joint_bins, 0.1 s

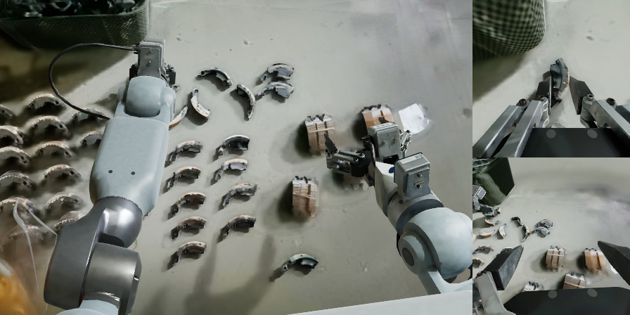R joints -92 68 22 115 20 -27 7, 413 -197 219, 79 15 -59, 17 -98 -1, 101. L joints 30 -90 -10 -29 -10 23 -6, 670 153 13, 62 0 -79, -14 -98 -12, 24. Camera 113 43 1194, 27 -3 -96, -12 -99 0

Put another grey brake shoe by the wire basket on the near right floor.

128 128 128 128 128 128 128 255 129 128 128 126 128 128 128 0
